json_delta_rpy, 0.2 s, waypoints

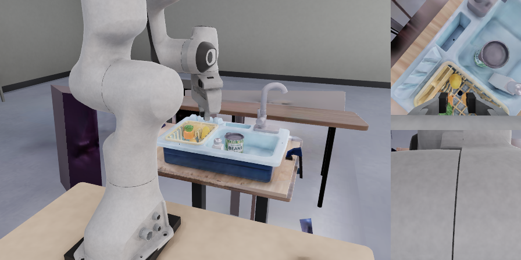R 420 -8 137, 1 -1 -100, -77 -64 0, 27. Camera -474 -352 467, 85 36 -37, 39 -92 -1

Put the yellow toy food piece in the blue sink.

{"arm": {"position": {"x": 2.6, "y": 0.7, "z": -32.7}, "rotation": {"roll": 0.3, "pitch": 0.6, "yaw": 0.3}, "grip": 0.36}}
